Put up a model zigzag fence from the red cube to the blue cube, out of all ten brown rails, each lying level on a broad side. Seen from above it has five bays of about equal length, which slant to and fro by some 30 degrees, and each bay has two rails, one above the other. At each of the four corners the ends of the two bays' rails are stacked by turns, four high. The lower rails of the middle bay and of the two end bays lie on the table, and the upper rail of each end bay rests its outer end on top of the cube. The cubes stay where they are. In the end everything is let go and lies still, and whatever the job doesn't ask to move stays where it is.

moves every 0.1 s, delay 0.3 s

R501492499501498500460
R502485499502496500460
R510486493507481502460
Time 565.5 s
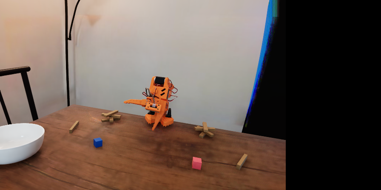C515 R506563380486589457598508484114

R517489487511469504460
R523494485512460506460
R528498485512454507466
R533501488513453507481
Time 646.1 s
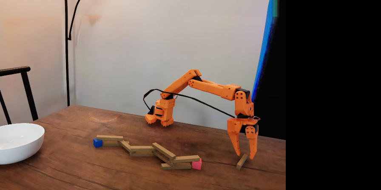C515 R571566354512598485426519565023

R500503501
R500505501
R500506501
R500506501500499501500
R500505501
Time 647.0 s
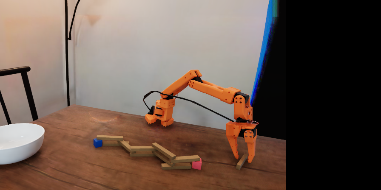C515 R571569354511598485426518565023

R500501500500500500493
R499497500499500499493
R498494501497501497493
R493491503491503490493
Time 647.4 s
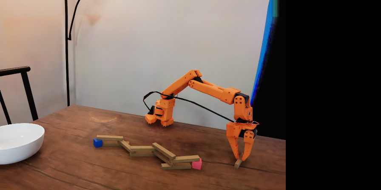C515 R571569354512598485426519564008

R490488504485504484493
R484488507481505480493
R481491509479505478493
R478496509481505479493
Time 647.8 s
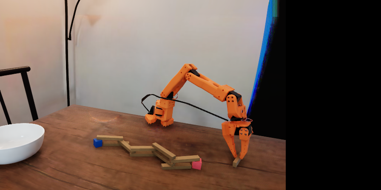C515 R570567355521595475429532562008

R479499508482505481493
R484503506488504486493
R489505504493504491493
R493506501497503496493
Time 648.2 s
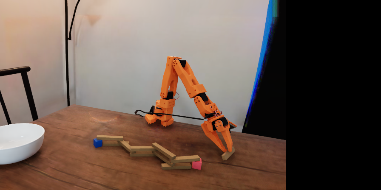C515 R564565359547572448448570549008

R494508500500502500493
R497503498
R497502498
R498500498
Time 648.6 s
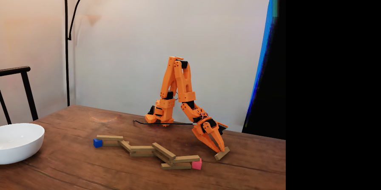C515 R561566361554559440459581542008

R498500498
R497501498
R498500498
hold
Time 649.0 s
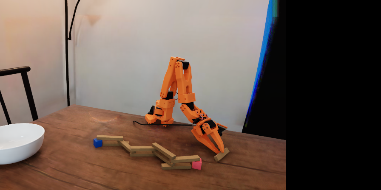C515 R560567361554559440459581542008

hold
hold
hold
hold
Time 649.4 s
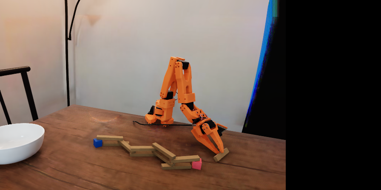C515 R560567360553559439459581543008

R499502499500501500505
R499503499
R498503501500501500506
R497503503
R496500505500500500515
R493498507500501499515
R492497508500501499511
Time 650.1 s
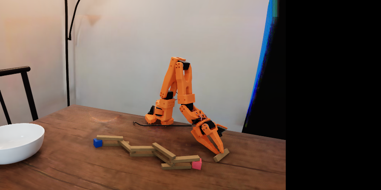C515 R560567360554557438461582542008

R492498509
R496491506
R500484502
R502481499501500501500
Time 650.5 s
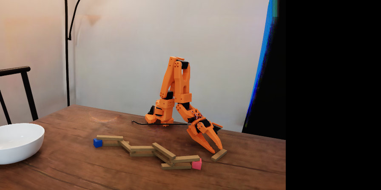C515 R557567363553558439460581543022

R502482498504500504500
R504485495508500507500
R507487493511500509500
R507492493515500513500
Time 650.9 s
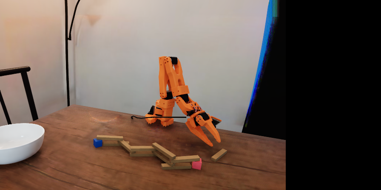C515 R555562365550563441458578547022

R507497493519500517500
R506500494520500518500
R506500494519500517500
R505501494518500516500
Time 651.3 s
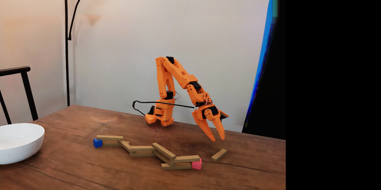C515 R557559363536583457445556562022

R505501494517500514500
R504502496514500512500
R503502497512499510500
R501512499507499506500
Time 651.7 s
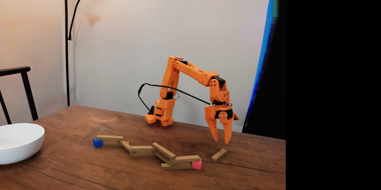C515 R558560361511598485436518574022

R501522499
R499518501
R499511502
R500505501
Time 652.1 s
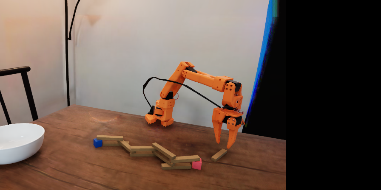C515 R559563360499600498435500576022

R500503501
hold
hold
hold
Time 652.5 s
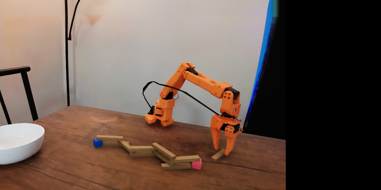C515 R559568361498600499434499576022

hold
R500503501500498500500
R500505503500495500500
R499506504501495501500
R499506502500497500500
R500505501
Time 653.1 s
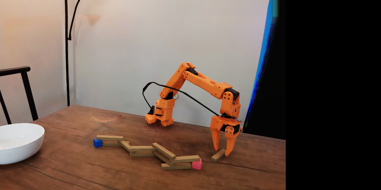C515 R559568361498600499433500574022

R500503502
R500502501500499500484
R500501501500499500484
R500501502501499501491
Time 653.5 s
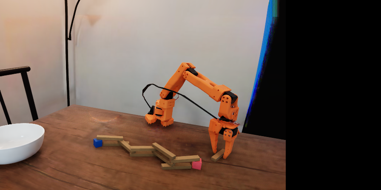C515 R558570361498600498431500572022

hold
R500490500
R500481499500500500500
R488472489498511498490
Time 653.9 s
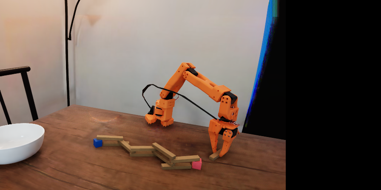C515 R558571361498600498431500572012

R475466479497521498490
R462476476498529498490
R456486477497533498490
R450492483499535499490
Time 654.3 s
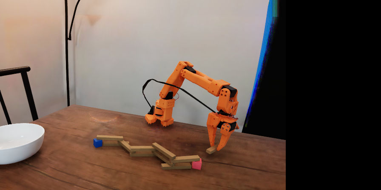C515 R554564360496600501437497578012

R448496489499535500490
R447497495499535500490
R447497499499535500490
R447497504499536500490
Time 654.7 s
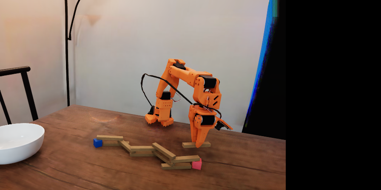C515 R534559350498600499482500598012

R447497508498536500490
R449498514498536500490
R451499519499536500490
R463500517498528500490
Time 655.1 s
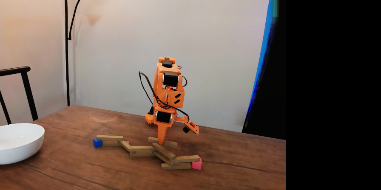C515 R511559351499600502534499594012

R475502514498521501490
R487504509499512500490
R495504503499504500490
R498502500
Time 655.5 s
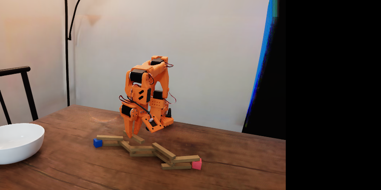C515 R493560358499600501572500569012

hold
hold
hold
hold
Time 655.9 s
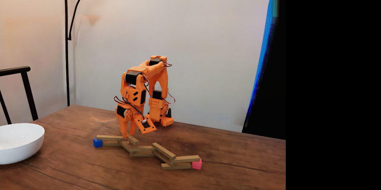C515 R491561359499600500576501565012

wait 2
R499501502501502500490
R498502503
R499505504501501499490
R499506503
R500506501501500500505
R500505500
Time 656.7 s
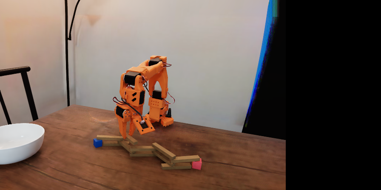C515 R490562360499600501578500563011

R500504500501499500507
R501504501
R501503501500500500514
hold
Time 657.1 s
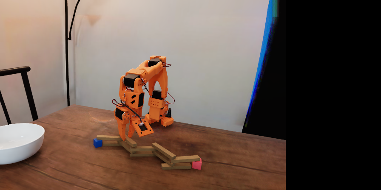C515 R490564360499600501578500562012

R501498500500499500507
R502495499
R503489499499498500500
R503483498498498501500
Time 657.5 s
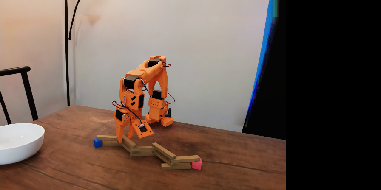C515 R490565360499600501578500562023

R504481502
R504479504500499500500
R506479506
R506480507
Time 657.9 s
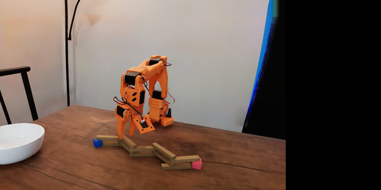C515 R491561362499600502578499562023

R507484508
R507488508
R505494506
R503498501
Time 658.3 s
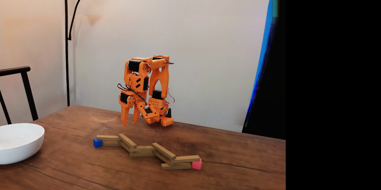C515 R492553365499600501578500562023

R502499500
R502499500
R502500500
R502499500
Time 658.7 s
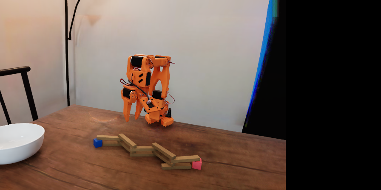C515 R493551366499600500578501562023

hold
hold
hold
hold
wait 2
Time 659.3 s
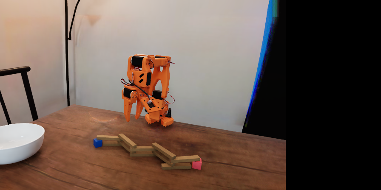C515 R494551367499600501578500563023

hold
hold
hold
hold
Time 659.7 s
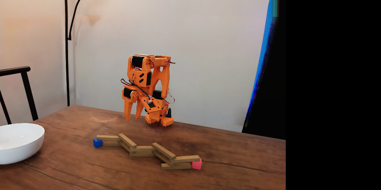C515 R494551367499600501578500563023

hold
hold
hold
hold
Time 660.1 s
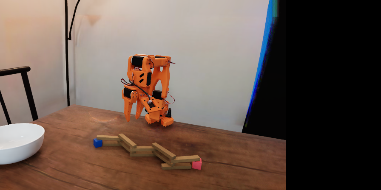C515 R494551367499600501578500563023

done
